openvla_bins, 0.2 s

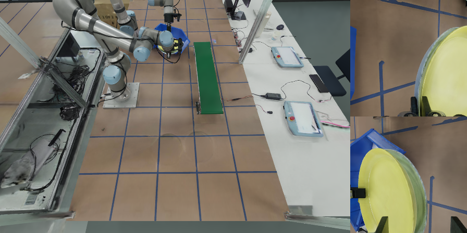R -44 -491 1130, 1 -21 98, 1 98 21, 73. L -48 -644 1254, 1 95 32, -1 32 -95, 9. Camera 967, -2 -50 -87

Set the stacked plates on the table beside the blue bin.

128 129 124 128 128 128 254 128 128 128 128 128 128 1
